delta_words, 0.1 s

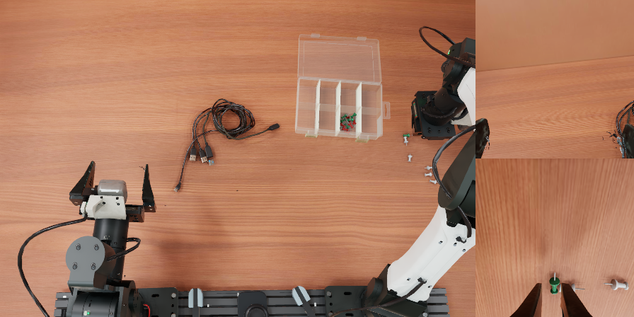R 396 847 330, 0 100 -2, 1 -2 -100, 14. L -224 708 199, 2 9 100, 99 13 -3, 93. Camera 881, -1 96 30, 100 1 0

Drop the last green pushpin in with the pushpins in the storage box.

R left 2 down 10 near 2 tipnear 1 ccw 1 close 1 L right 0
